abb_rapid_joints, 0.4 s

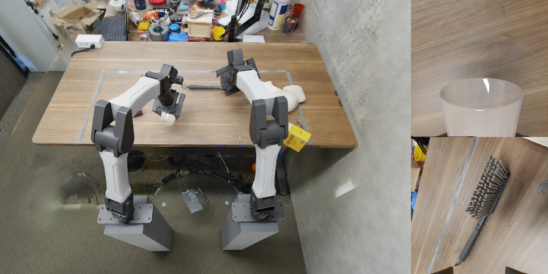R joints 10 119 101 -31 4 74, 540 -128 133, 66 4 -75, -68 -39 -62, 69. L joints -20 115 96 -52 -3 -5, 396 107 82, 32 -6 -95, -26 -97 -2, 67. Camera -185 -34 861, 52 -2 -85, -2 -100 1
T_ROB_R: MoveAbsJ [9.6,119.1,101.4,-31.2,4.1,74.3], vmax, fine, tool0;
T_ROB_R: g_MoveTo 68.6;
T_ROB_L: MoveAbsJ [-20.3,115.4,95.7,-51.6,-2.7,-4.6], vmax, fine, tool0;
T_ROB_L: g_MoveTo 67.4;

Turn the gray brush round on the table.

T_ROB_R: MoveAbsJ [17.2,140.5,128.5,-37.4,9.8,102.8], vmax, fine, tool0;
T_ROB_R: g_MoveTo 68.0;
T_ROB_L: MoveAbsJ [-15.2,105.2,84.5,-42.4,-5.8,-11.8], vmax, fine, tool0;
T_ROB_L: g_MoveTo 26.9;
